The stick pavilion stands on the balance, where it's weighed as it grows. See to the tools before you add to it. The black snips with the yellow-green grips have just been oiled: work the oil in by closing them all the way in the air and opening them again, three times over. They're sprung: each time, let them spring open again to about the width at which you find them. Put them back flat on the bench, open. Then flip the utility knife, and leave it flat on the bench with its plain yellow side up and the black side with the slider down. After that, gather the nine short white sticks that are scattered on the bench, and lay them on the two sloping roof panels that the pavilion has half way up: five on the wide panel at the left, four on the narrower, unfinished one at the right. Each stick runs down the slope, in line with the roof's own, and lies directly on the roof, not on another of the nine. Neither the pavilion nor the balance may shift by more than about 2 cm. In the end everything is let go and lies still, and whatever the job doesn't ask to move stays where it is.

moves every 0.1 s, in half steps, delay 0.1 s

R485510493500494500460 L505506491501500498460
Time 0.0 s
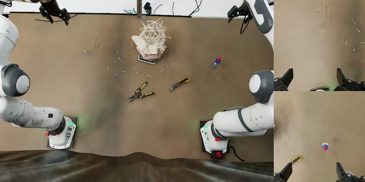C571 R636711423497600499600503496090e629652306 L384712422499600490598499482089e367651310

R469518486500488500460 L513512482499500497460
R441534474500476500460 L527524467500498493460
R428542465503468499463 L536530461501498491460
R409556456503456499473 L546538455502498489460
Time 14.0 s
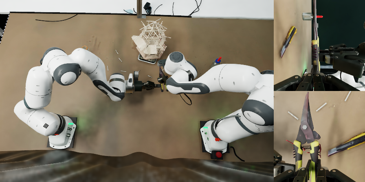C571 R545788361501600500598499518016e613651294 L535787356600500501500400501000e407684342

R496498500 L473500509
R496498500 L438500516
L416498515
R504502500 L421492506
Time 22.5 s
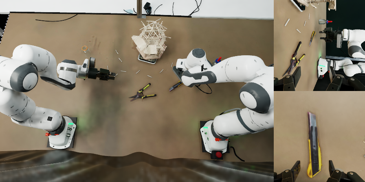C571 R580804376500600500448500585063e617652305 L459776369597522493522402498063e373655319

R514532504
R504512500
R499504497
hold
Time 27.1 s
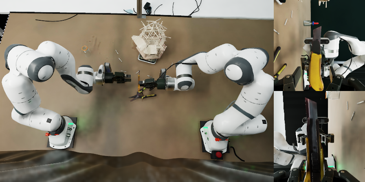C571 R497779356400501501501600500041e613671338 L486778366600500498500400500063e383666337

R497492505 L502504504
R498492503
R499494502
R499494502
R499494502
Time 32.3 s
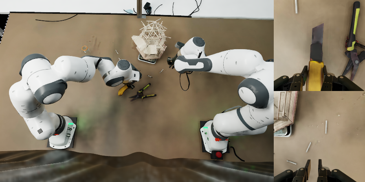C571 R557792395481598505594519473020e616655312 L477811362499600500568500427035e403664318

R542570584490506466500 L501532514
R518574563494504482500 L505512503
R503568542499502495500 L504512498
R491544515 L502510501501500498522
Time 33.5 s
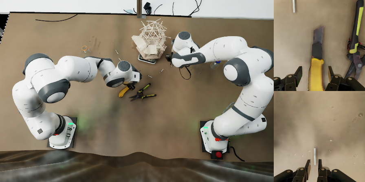C571 R563811410499600500595500469020e613669335 L478810364500600501568501427057e404665318

L498460496
L499488497
hold
hold
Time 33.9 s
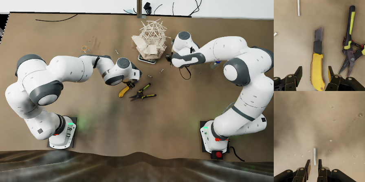C571 R563811410500600500595500469020e613669335 L477803363500600501568501427057e399661315

hold
R500512500501498498500 L499494502
R498524499501496498500 L500484504
R497532498 L495474516500504500500
R497532501 L492472525500508500500
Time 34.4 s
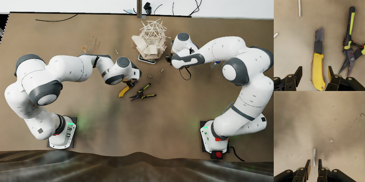C571 R563813410501600500595499470020e613669335 L477802364500600500568500427057e399661315

R500518504 L484482542498518499462
R498512503 L483490551497528501462
R499504502499500502480 L482498552499534502466
R500504500499500502480 L487502548500536500475
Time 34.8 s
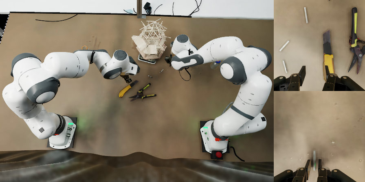C571 R563818410500600500595500470018e612672338 L474797373500600500555500416039e396660317

R499502502499500502484 L488508547500538500485
R496502500500500500493 L486510550500538500495
R496496500 L487514548500538500500
R498490499 L486516546500538500500
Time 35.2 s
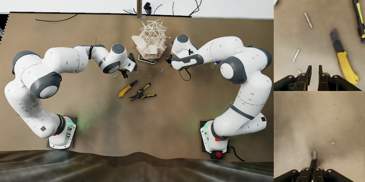C571 R563818410500600500595500470003e612671338 L471799383500600500529500404019e396662322

R495466497503496499500 L487520548500538500500
R488444493503494499497 L488524551500538500500
R467422482508488498497 L488532547500536500500
R452414475511482497497 L489534545501534498500
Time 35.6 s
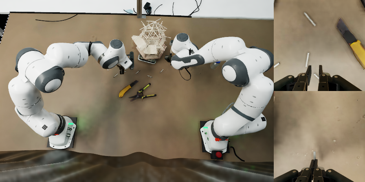C571 R560810410501600503597500474004e612668333 L467803393500600499501499400019e396665328

R433410468515478495497 L493534531501524498500
R428408468518476494497 L497532520500514500500
R422412474521476496497 L502522508
R421416473520476498497 L503512507
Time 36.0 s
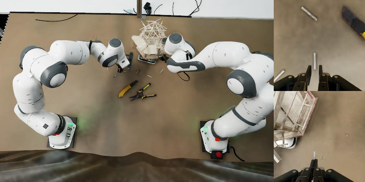C571 R545790405501599516600500491004e610660320 L466810398500600499486499401019e397670334

R415420481517478499497 L500504504
R411420488514480499497
R427436505510488499497
R443454517505494499497
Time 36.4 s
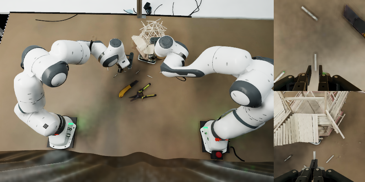C571 R526773401498596528600500507004e608657312 L466811398500600499485499401019e397670335

R468480525
R481496524
R496502514
R501498505
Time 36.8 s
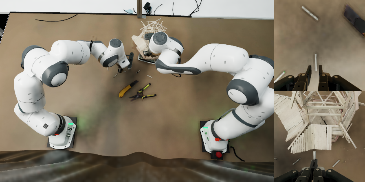C571 R520769405497596530600500509004e606658314 L466811399500600499485499401019e397671335

hold
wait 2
R500500519 L500514500
R498502538 L499526502
R494510555 L499534502
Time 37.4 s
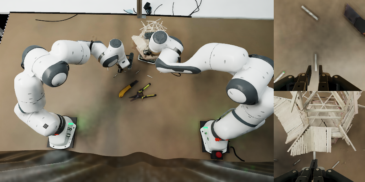C571 R520768407498595530600500509004e605659316 L466813399500600499485499401019e398671336

R493516554 L501528503
R495516539 L503514502
R496514526 L503508502
R497510512 L502502501500498500480
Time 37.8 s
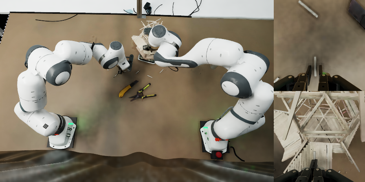C571 R519771417498596529600500509004e603663322 L466818399500600499485499401019e399674338

R498504508 L500504500500498500480
R498502503500498500514 L500504500500500500484
R499502502500498500508 L499502497500500500494
R500500500500500500507 L499496497
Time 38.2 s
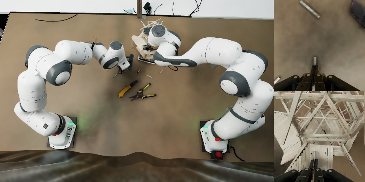C571 R519772418498596529600499510010e603664324 L466818399500600500486500401003e399674338

R498496499 L499490497
R500486488 L503468499499494497500
R502478478 L506446501499486495496
R508484444497496501500 L515420507498476492496
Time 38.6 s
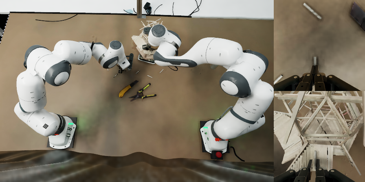C571 R519770417498595530600499510012e603663322 L466814400502600500490500401003e398672336

R510496422497492501500 L520408512498468487496
R513528402497466501508 L533400523499460483496
R514550396497444501508 L537400527500452481496
R515588411495430501506 L546402533503452480496
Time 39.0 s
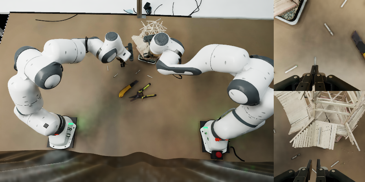C571 R520772400494596527596498528017e606658314 L472795404512599503517501401003e393665330

R514602431496422500500 L553406532504452482496
R504618455495422501500 L559412541506456483496
R500624469495424501500 L562418547507460485496
R494606487497444501500 L557442544505474491496
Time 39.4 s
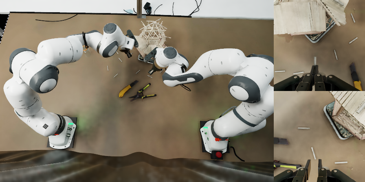C571 R523794386482597517565499576020e608660318 L483775413523596513550500413003e392663326

R489584498498464499500 L552464538503488499496
R488546504501484498500 L535488526
R491530504 L525494520
R495512504 L509498505
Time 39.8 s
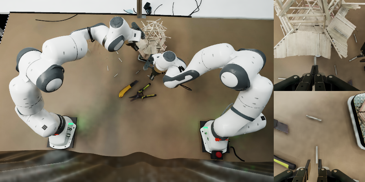C571 R522810385479597511547500588020e606668331 L492768420524596517557500418003e396666328

R499506502
hold
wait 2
R497512505 L515498507
R496524507 L529500518
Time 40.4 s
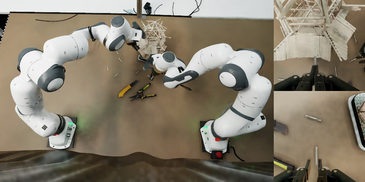C571 R522811385480597511547500588020e605669332 L493768421524596517557500418003e398667329

R493532507 L543508529
R491530506 L546516533
R494518506 L534516525
R496510502 L523514516
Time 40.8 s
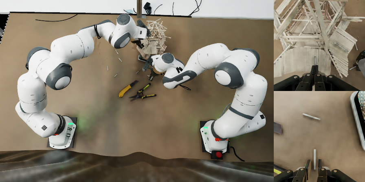C571 R521817386479597511547500588020e603672335 L501770426524596517557500418003e402672334

R499504502500498500480 L509508508
R497502501500498500480 L504504505
R497502501499500502484 L502502501500500500514
R500502500500500500494 L500502500500500500508
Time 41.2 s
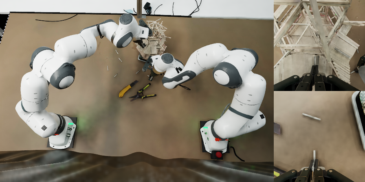C571 R520817386479597511546500589005e602673335 L503772427523596517557500418004e404675335

R501494498 L500500500500500500507
R501488498 L498496499
R505472499501508503500 L490486494
R509458496501516503497 L481478486
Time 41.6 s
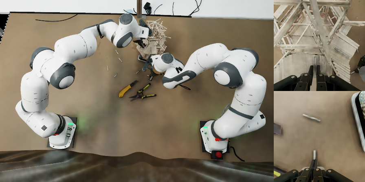C571 R520816386479597511547500588003e602672334 L503771427523596517557500418011e403674335

R511440497504526505497 L452484471498504499500
R510428499503536507497 L431496460497508501500
R509418508507546507497 L411522462495540504508
R512416512507552507497 L404536469495568509508
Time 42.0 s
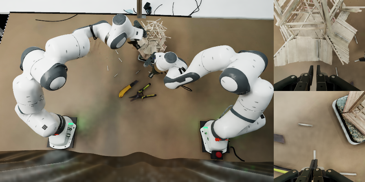C571 R522803387478596519566500575003e604664325 L492769421523596514551501414012e397668331

R506420513510554506497 L408558489493584512506
R507426516509552505497 L416568500495590516500
R507428527511552505497 L438576506499592518500
R505424531512552503497 L444580515501592517500
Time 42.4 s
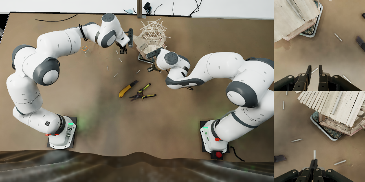C571 R523788390482593531587501549003e605657312 L474780419517599500499500400019e390667334

R503422542512548500497 L447590522505592515500
R500426547509544501497 L450598524508592514500
R499450551505528499497 L467592520508568510500
R498470546504512498497 L482578515507546504500
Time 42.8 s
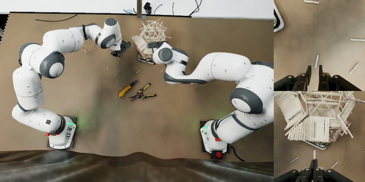C571 R523772398493590542599501514003e607655305 L462799423502600497434499425020e390675345

R496492533 L492546509504524500500
R497498524 L495530504
R499500509 L502512501
L503504499
